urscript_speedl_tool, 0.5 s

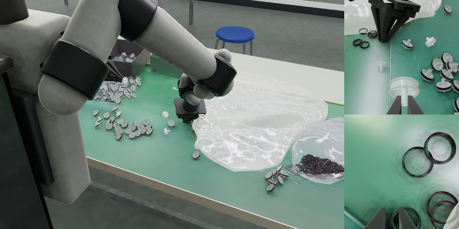R 48 685 1002, -15 90 40, 98 8 19, 10. L -185 560 1072, 84 33 -43, -45 1 -89, 4. Camera 692, 0 55 83, 100 0 0

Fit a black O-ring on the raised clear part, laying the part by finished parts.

speedl(in_tool([0.000, 0.001, -0.009, -0.01, -0.01, 0.00]), a=5) # right
rq_move(255) # right
speedl(in_tool([0.000, 0.000, 0.000, 0.00, 0.00, 0.00]), a=5) # left
rq_move(255) # left
